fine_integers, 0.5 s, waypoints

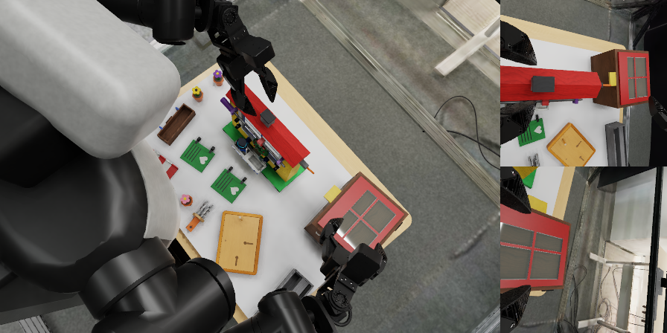R 370 -337 236, 77 21 -60, 27 -96 1, 92. L 368 33 293, 3 -57 -82, -100 -5 0, 49. Camera 117 -236 1142, 15 19 -97, 78 -62 0
37024,-33709,23578,-26917,-3785,-13395,9240,36820,3302,29334,19259,-18318,6086,4855

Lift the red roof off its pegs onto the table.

37024,-33709,23578,-26917,-3785,-13395,9240,36743,1134,26095,19246,-18289,6044,4718
